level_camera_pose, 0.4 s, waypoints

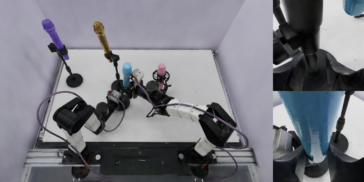R -60 757 480, -82 12 57, 57 5 82, 38. L -92 892 490, 49 12 86, 87 0 -50, 37. Camera 960, 0 86 51, 100 0 0
R485689370418512557557505582038 L477723372549512586587500450037

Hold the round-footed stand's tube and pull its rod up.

R484689373419516556558508581000 L475722372549513586587500450036
